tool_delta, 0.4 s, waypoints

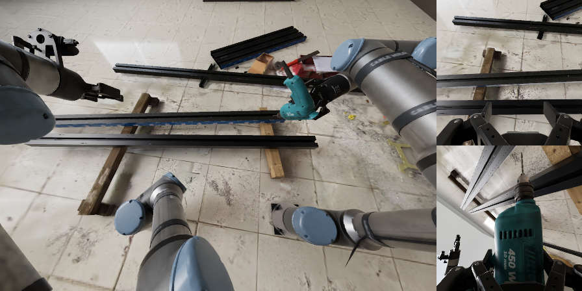R 297 424 337, -83 45 -34, 55 53 -64, 80. L -379 340 330, 1 88 47, 100 0 -2, 88. Camera 752, -1 91 41, 100 2 0

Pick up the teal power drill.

R497499504500499502460
